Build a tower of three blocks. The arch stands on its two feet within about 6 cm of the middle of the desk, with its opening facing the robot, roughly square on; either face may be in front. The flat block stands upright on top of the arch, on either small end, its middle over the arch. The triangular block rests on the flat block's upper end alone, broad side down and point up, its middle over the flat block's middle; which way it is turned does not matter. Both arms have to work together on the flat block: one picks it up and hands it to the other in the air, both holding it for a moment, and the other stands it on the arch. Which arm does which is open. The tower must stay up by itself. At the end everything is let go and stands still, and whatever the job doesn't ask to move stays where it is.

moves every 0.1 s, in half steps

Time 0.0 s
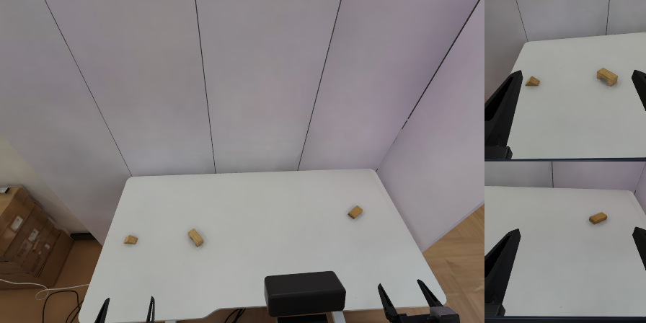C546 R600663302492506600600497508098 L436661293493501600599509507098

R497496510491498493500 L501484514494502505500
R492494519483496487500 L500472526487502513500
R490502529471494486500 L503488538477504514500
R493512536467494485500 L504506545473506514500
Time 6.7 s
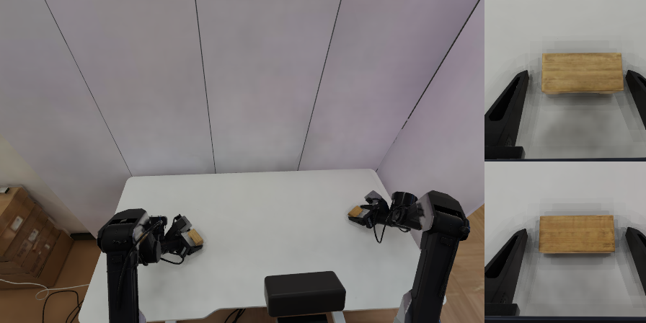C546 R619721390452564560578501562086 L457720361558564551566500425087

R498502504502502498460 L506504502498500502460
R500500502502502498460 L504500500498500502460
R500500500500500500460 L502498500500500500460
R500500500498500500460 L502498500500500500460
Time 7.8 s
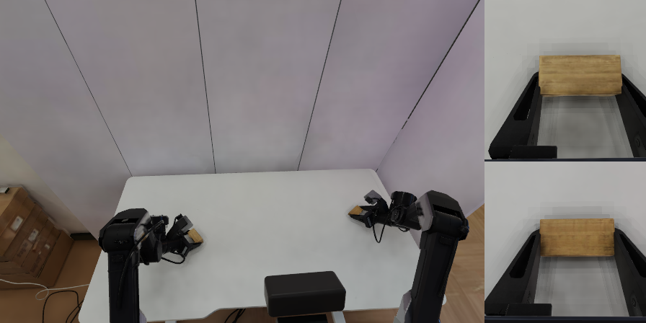C546 R618721391452564560579500562059 L458720362557565551567499426060

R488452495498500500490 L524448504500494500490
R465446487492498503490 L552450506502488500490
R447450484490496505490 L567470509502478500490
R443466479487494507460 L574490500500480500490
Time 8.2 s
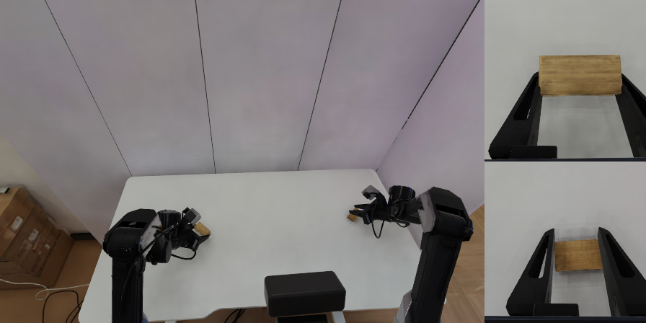C546 R611712388450566556578506563030 L467712364549564558577499436060

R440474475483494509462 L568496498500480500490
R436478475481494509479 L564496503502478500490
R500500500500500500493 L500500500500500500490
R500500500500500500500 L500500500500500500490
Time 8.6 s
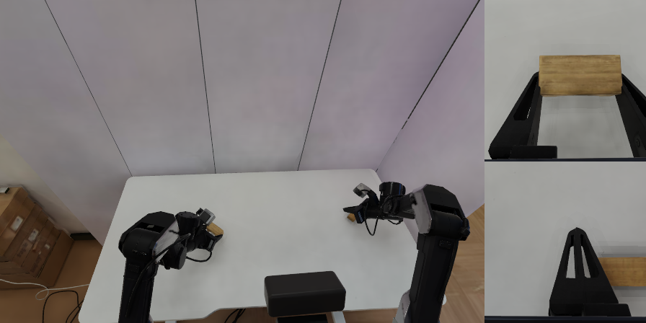C546 R602709385446568549575512566000 L477711364547563562580500440060

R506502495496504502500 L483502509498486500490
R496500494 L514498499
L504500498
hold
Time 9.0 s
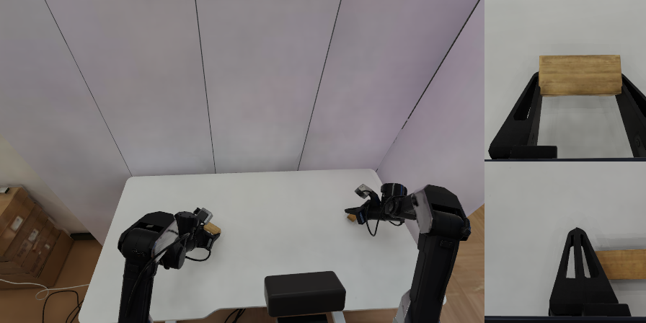C546 R604710385446569549576514564000 L474711365542564564584499445060

hold
R506500498500500500540 L528500502500490500490
R512502499500500498540 L556500507500482500490
R518502497500500496540 L582500505502480500490
R520504498500498496540 L584500505502474500490
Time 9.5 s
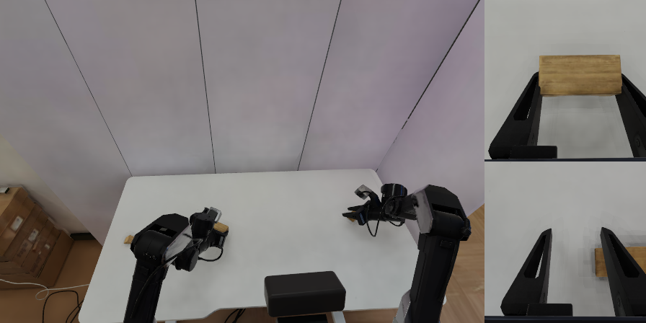C546 R605711384447570548575513565051 L483711366531564570592499460060

R520502502500500498540 L562502501502484500490
R524502502500500496527 L562502503500482502490
R528506498501500492511 L562504507500468502490
R522504498 L556500505502484500490
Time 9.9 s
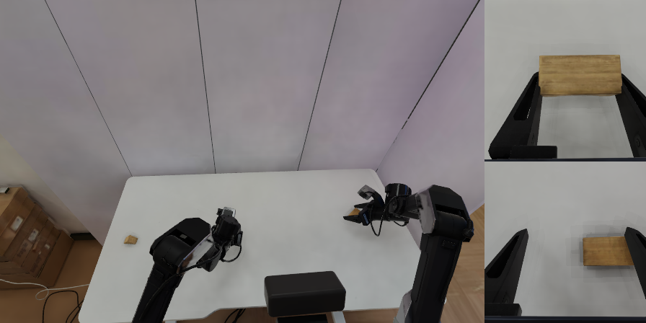C546 R608711384449571548575510565085 L495711367518564575597500476060

R530504498500500494500 L562502501502486500490
R541508495501496488500 L558506507500470500490
R534506499501500492500 L554504504500484500490
R526518504501500492500 L560506503500490500490
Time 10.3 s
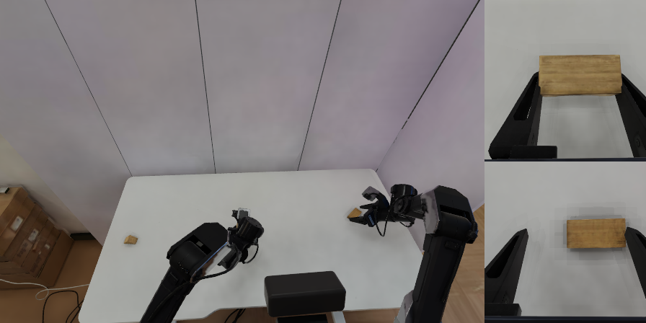C546 R614712383453574548575505566085 L505712368508564577600499490060

R523526510501498490500 L550510506500480500490
R521530512501498492500 L556510507502482500490
R515522509500500494500 L546510500500490502490
R505520510 L528514504500494502490
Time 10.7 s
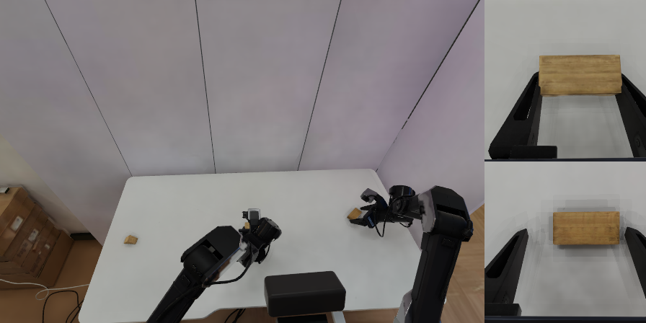C546 R616717385456576547574501567085 L513714369499564577600500501060

R497518514 L520518504
R493520513 L514522503500496500490
R493516511 L512520501
R493512511 L510514501
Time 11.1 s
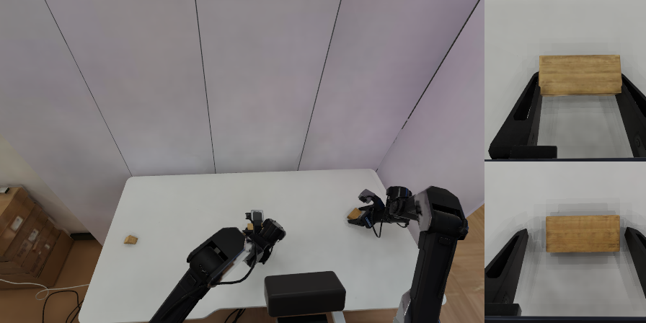C546 R616721386457577547575501566085 L515717369498564577600499504060

R497506508502498500460 L506512500
R500502506502498500460 L502514500
R502500504502500500460 L500518500
R502500502500500500460 L500514500
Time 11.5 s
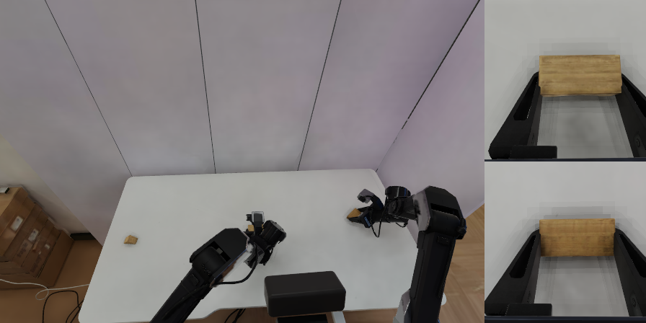C546 R616721387457576548575501567059 L515719369497564576600500504060

R502500502500500500460 L500510500
R502500502502500500460 L500504500500498500523
L500504500500498500523
L502502500500498500519
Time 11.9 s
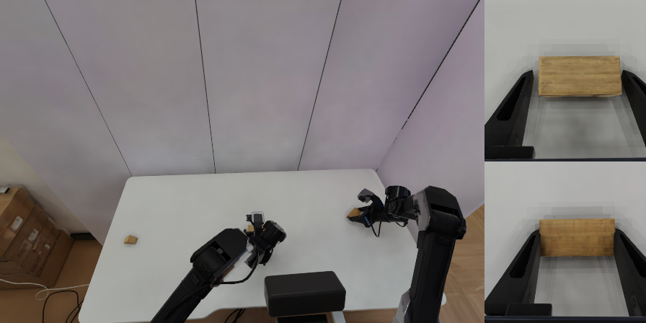C546 R616721387457576548575500567059 L516720369497564577600499504079

hold
hold
hold
hold
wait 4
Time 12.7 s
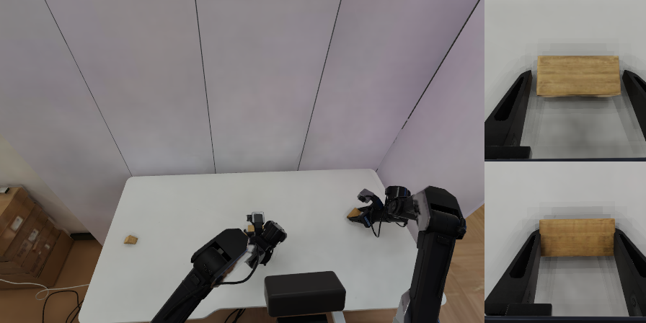C546 R616721387457576548575500567059 L516720369497564577600499505081

R490472497498500502490 L501490492
R482444495496500502490 L499478482
R461440489492498505490 L502470478
R441444487491496507490 L502468478
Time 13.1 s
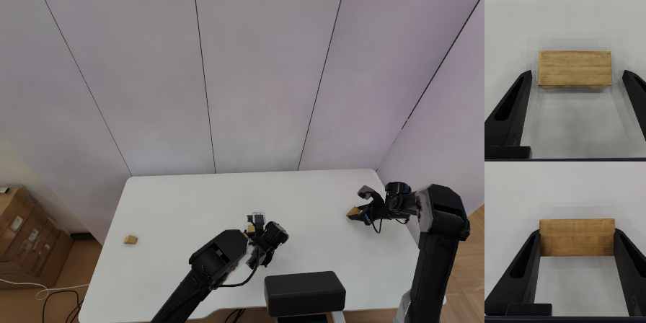C546 R611714385455577544575506566059 L516716367497564577600499505081

R431460480487494509490 L500472478
R430468476483494509490 L498470476502504500500
R430472474481494511490 L498466474504508498500
R428472476483494513490 L498464474504510496500
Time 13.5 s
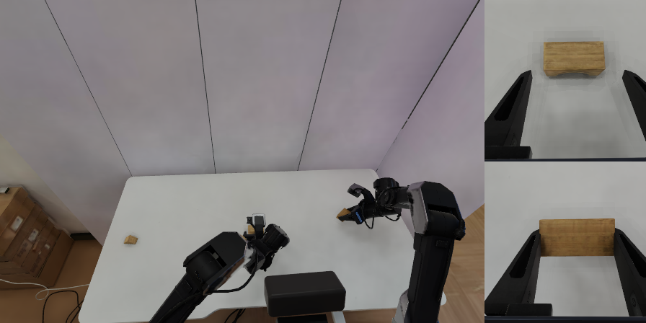C546 R598709380448579533571519567059 L516711362499563578600498503081

R428470478483494513490 L498464476506512496500
R428474476481494513490 L498466476506512495500
R430476478481494513490 L496470476504512494500
R430476478479494512490 L496470476504512496500
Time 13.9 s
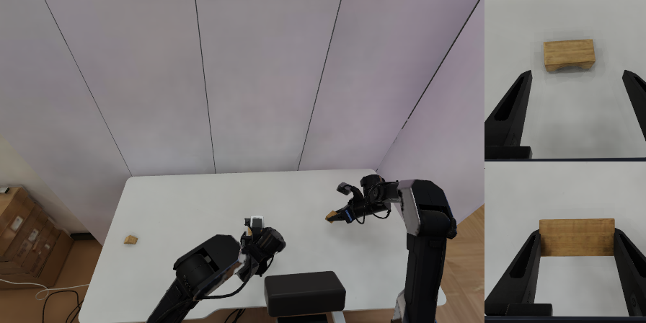C546 R585705375440578520567535565059 L516704358507559580600495495081

R428474478479494514490 L496470478506514495500
R433478481481494513490 L498474480506512495500
R434478479479494512490 L494474479504512496492
R432480476477494514490 L496472478504514496492
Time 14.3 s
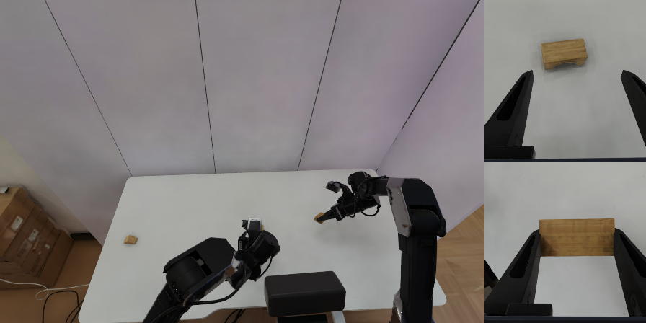C546 R574701371434574509562548562059 L515700355515556581599493487079

R437482479481494513490 L495472482506512495495
R438482477481494513490 L497474482506512495493
R434480475477494514490 L496476480506514495494
R438482477479494512490 L496476480504512496500
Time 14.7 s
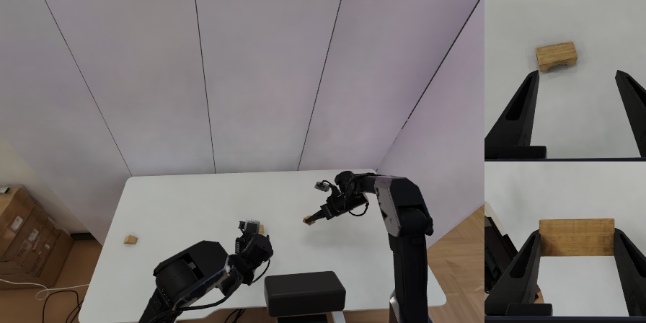C546 R560697366426567494554564555059 L515694351525551582597489478069

R436482477479494512490 L496474480504510496494
R432478476479494514490 L496472480506512495494
R434480477479494512490 L495474482506512495500
R434482475481494511490 L493476481506512496494
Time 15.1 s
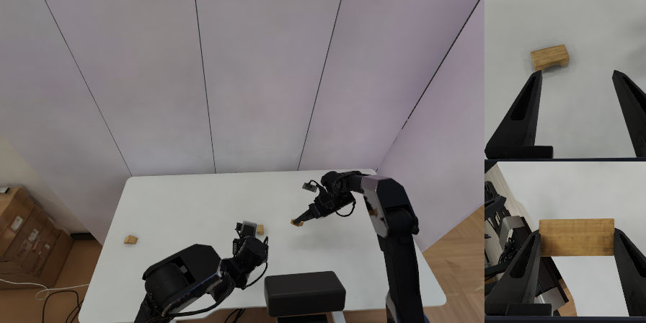C546 R547693361421558482546576546059 L515689347532547582595487470062

R432480474479494512490 L494472479506512496494
R428478472479494512490 L494470479506512495500
R428480474481494511490 L494470479506512495500
R432480474483494511490 L494472479504510496500
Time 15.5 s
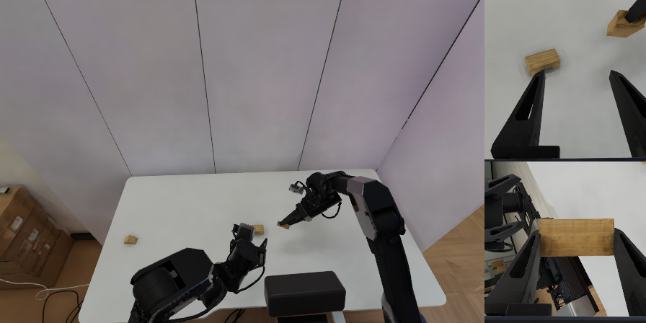C546 R534689356417548472538585536059 L514684344540542581591485462058

R440482477485496509490 L493474481504510496500
R455486482489496507490 L495478486504508496500
R463488487494496505490 L495484490502506498500
R467490489494498504490 L495486490
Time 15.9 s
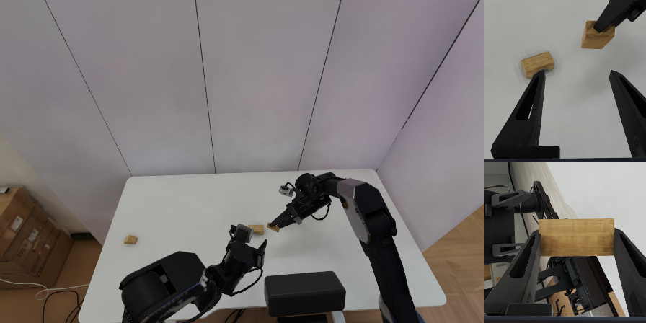C546 R526687353416543468534589530059 L514680341545540580589484458058

R471490490496498504490 L497486492502504498500
R475490490 L497490492
R481492492498500504490 L497494492
R483494493496498504490 L496494494502504500500
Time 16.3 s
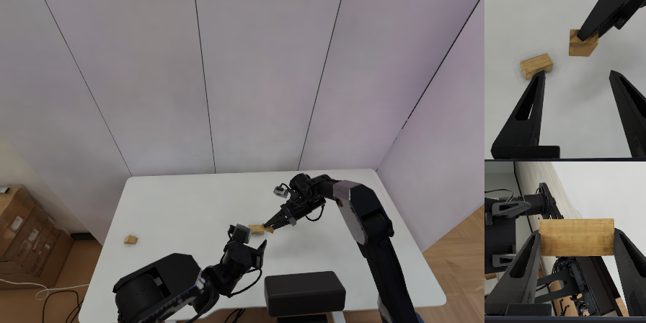C546 R521686352415540466532591528059 L513678340546539580588483456058

R485492491 L498492494
R483492493498498502490 L496494494
R483492493498500504490 L496492496
R488494495 L498494496
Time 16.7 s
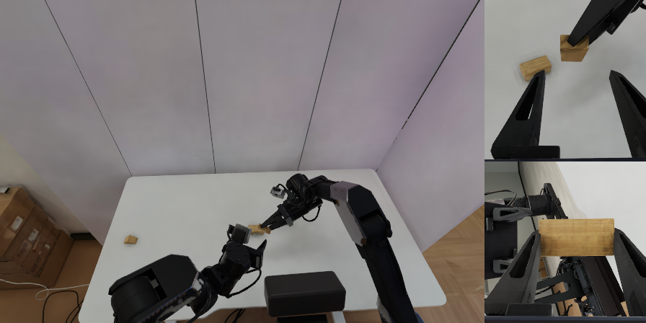C546 R519686351415539465531592526059 L513677339547538580588483456058

R496496496
R498494498
R498494498
R498492498
R498494498
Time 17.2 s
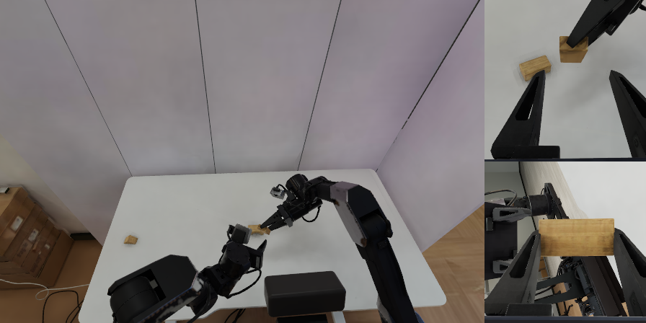C546 R518685351414538465530592526059 L513676339547538580588483455058

R498496498
hold
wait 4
L511508517502502500500
L520516532
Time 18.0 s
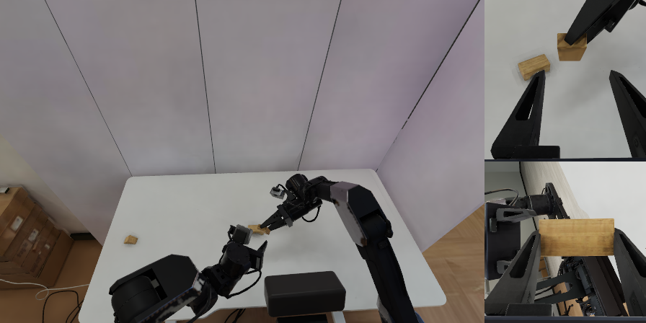C546 R518685350414538465530592526059 L514678339549538579587485454058

L514518527
L512512529
L514506529
L514508529
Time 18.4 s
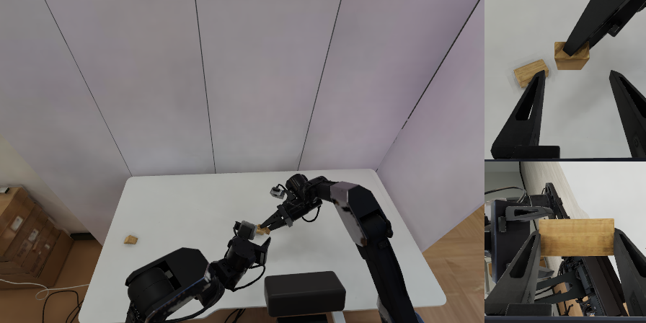C546 R518685350414538465530592526059 L517680344549538579587485454058

L510508525
L506506521
L507504519
L507504519
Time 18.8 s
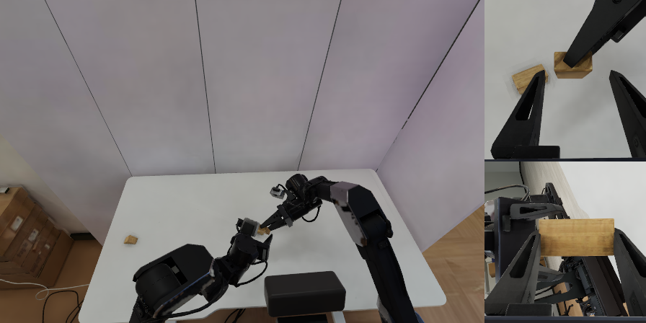C546 R518685350414538465530592526059 L519681347549538579587484454058

L507504519
L505506518
L503504512
L501502508500500502460
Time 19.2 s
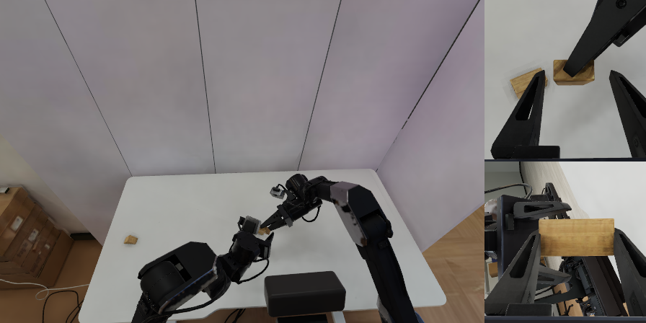C546 R518685350414538465530592526059 L520682349549538579587485453051

L500500506502500502460
L500498506502498500460
L502498504500498498471
L502498504500500498472
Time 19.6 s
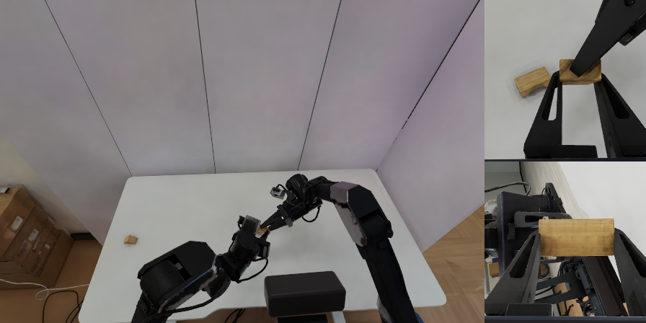C546 R518685351414538465530592526059 L519683349548539579588486454029

L502498502500500498472
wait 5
R500500500500498500525
R500500500500498500525
R498500500498500500521
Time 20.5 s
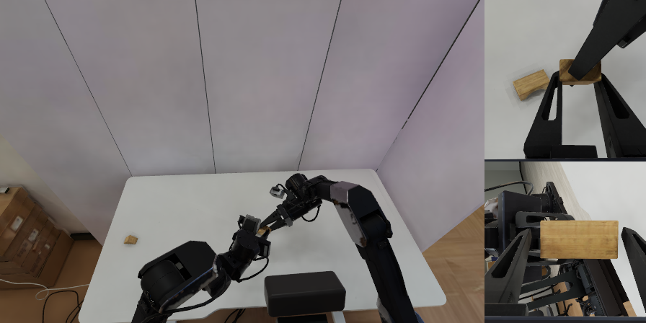C546 R518684350415538464530592526081 L520682350548538579588485454029

hold
R502502502
R504502502
hold
R527488512
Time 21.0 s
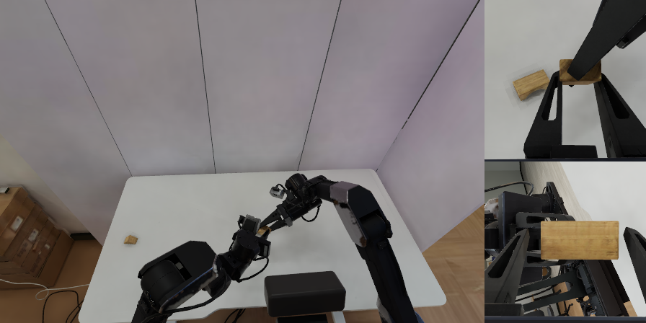C546 R518684350415538463529592527083 L520682350548538579588485454029

R552478522
R542482525
R545496534500512496500 L501506510498494504490
R553502536500514494500 L501512518494490505490
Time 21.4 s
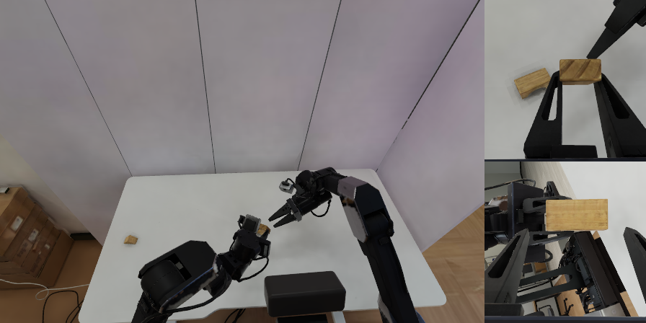C546 R526682354414538466530592526083 L519683350547539579588486455029

R559504537500516494500 L502512522492488505490
R560516547503522492500 L502514524489484507490
R556532549503526488500 L502514526489482509490
R547532540503524490500 L504512524489484507490
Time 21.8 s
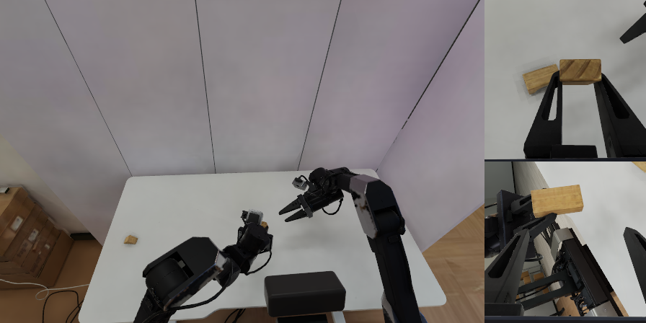C546 R537686363413544479540589521083 L519687355535549580594487467029

R545536540503524490500 L504512522489482507490
R547540542503526490500 L504514522487480509490
R543538540503522490500 L507512519489484509490
R543540540501520492500 L506512521489484509490
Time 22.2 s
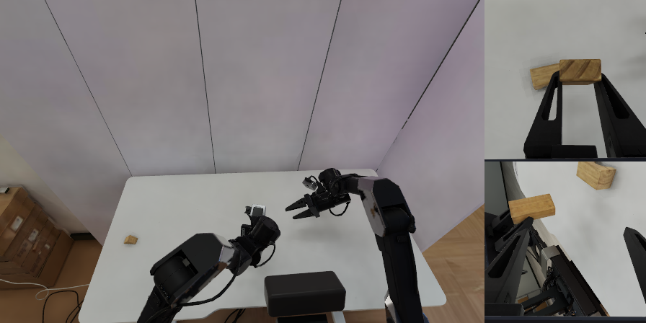C546 R544692370413549492547587516083 L519689359523556579597490479029

R541540541501520492500 L504514522487480509490
R539538535501518492500 L504512520489484509490
R525526518500508496500 L502518524487482509490
R509510507 L500524526485478511490
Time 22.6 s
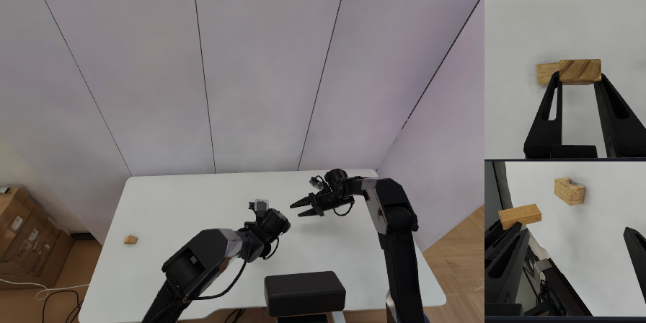C546 R550698376415552501552585512083 L519693363507566575600495495029

R502504502 L500518522489484509490
L499518518496492504490
L495516514
L491516513500496502490
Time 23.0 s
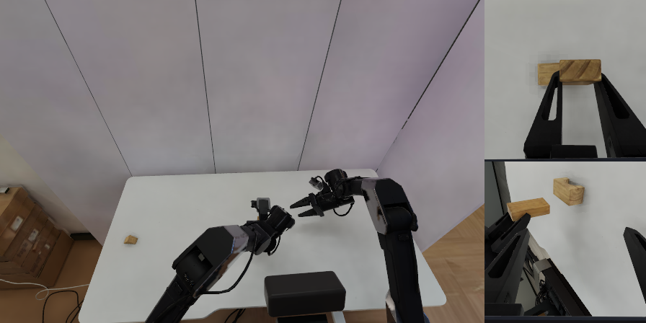C546 R550698376415552501552585512083 L519697365501569572600498500029

L491516511
L493514509498496502490
L491512509
L493512511500496502490
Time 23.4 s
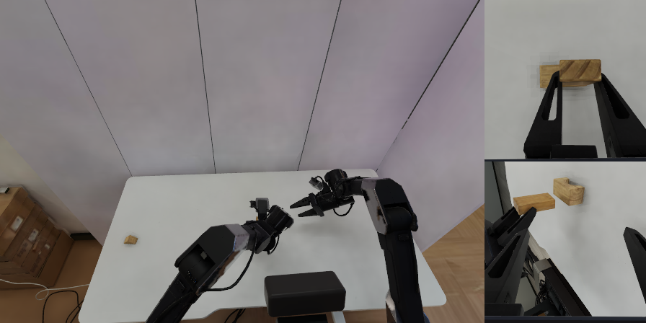C546 R550698376415552501552585512083 L518700367500570571600499502029

L493514509
L496508506
L496502504
L496498504
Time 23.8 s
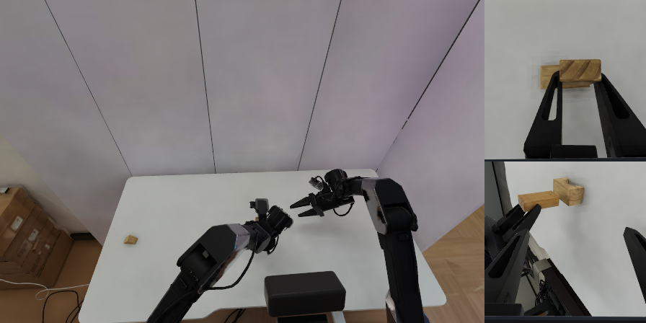C546 R550698376415552501552585512083 L518702367499571571600500502029

L496498504
L496498504
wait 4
L496506502498498500490
L492510503
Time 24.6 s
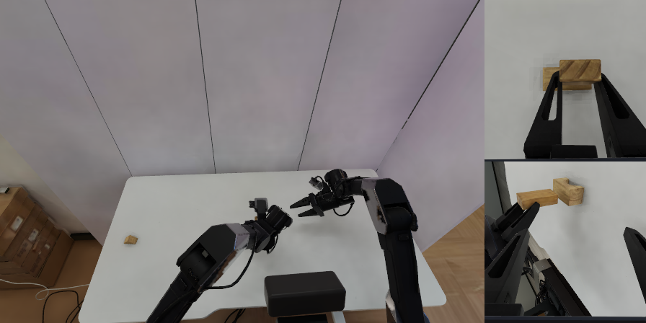C546 R550698376415552501552585512083 L517701368498570571600500503029

L492512503498496500490
L490518501
L494516502496498500490
L496512500
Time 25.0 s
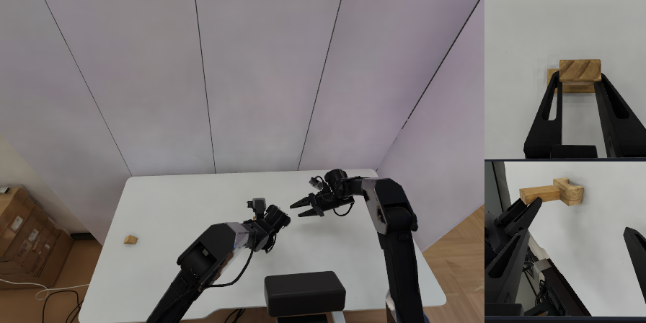C546 R550698376415552501552585512083 L516703369496571570600500505029

L498512500
L500510498
L500510498
L500506498500500500526
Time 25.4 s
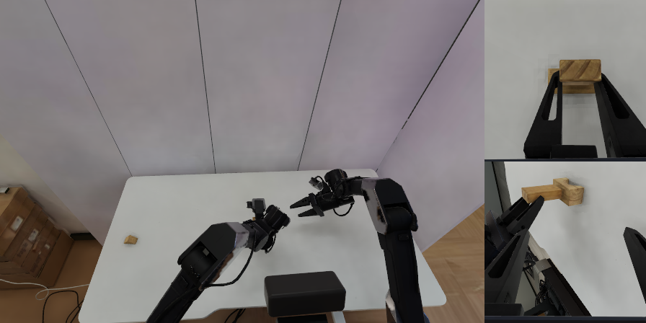C546 R550698376415552501552585512083 L516704369496571570600500506031

L500506498500500500526
L500506496498500500521
L500506496
L500504498
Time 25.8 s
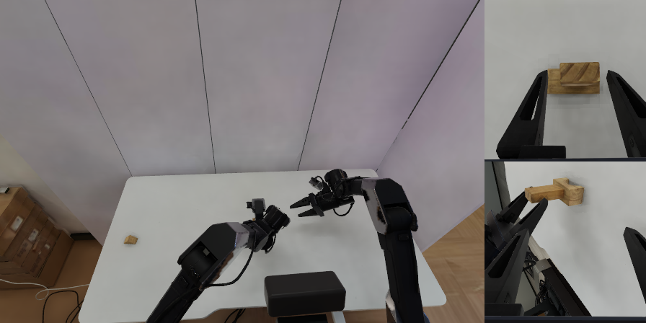C546 R550698376415552501552585512083 L516705369496571570600499506053

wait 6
L501474482
L503448466
L492420453502494500500
L482408446504490498500
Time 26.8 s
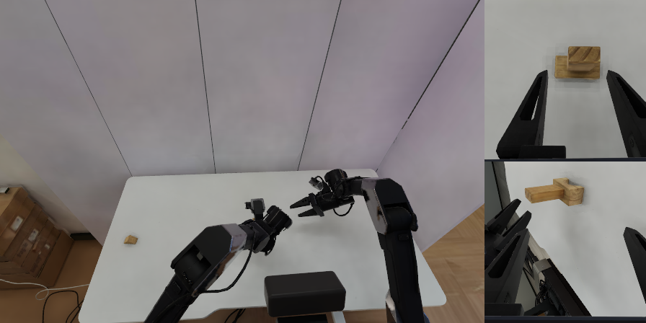C546 R550699376415552501552585512083 L514696363493572569600500510053

L455440462502486498500
L435474481500482500500
L421498490498478502500
L416506497498474502500
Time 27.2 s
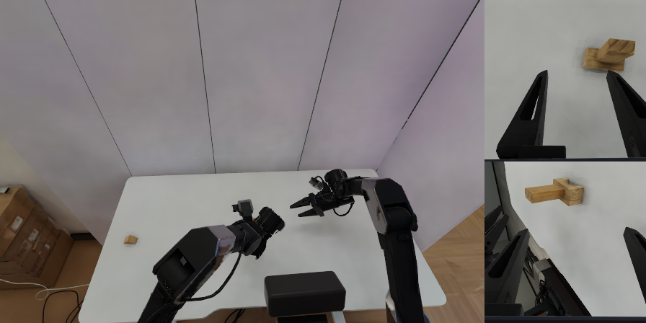C546 R550699376415552501552585512083 L502691358486572567597499522053

L418506499500474500500
L422508502500476500500
L422510502500474500500
L421510504502470500500
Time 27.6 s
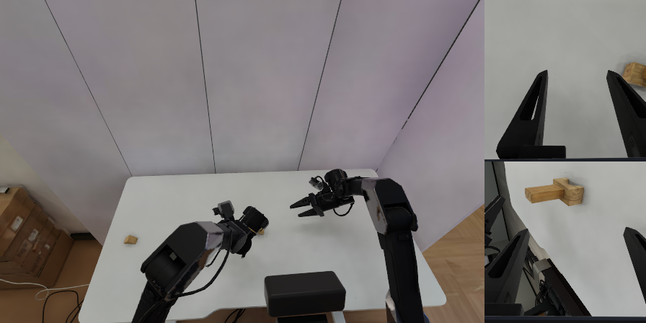C546 R550699376415552501552585512083 L487694358474573563592499539053

L429508504500474500500
L429510504500474500500
L425510504500470500500
L436508503500474500500
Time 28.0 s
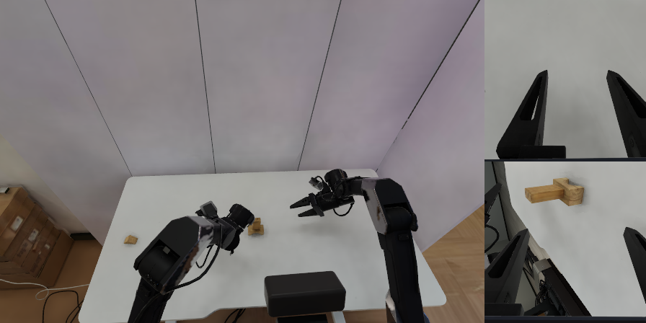C546 R550699376415552501552585512083 L474696359464573557583497556053

L434510503498474500500
L428512500498472500500
L436512501498476502500
L436512501498474502500
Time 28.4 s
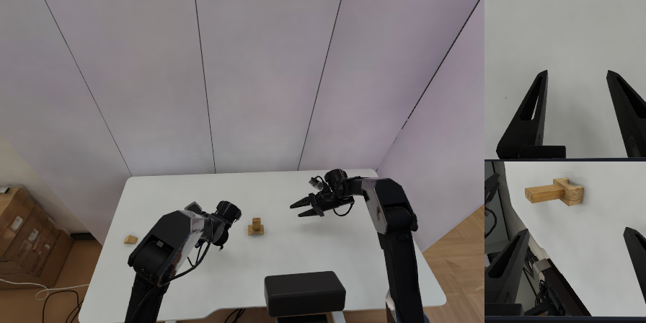C546 R550699376415552501552585512083 L462699359455574549572497570053

L430512502500470500500
L436510503500476502500
L436510503500476502500
L430512500498472500500
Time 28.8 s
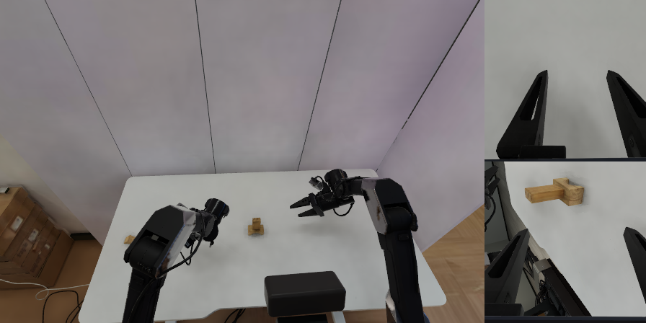C546 R550699376415552501552585512083 L450701359447575540558498581053

L436512501498474500500
L434512503498474500500
L431510504500472500500
L433510505500474500500
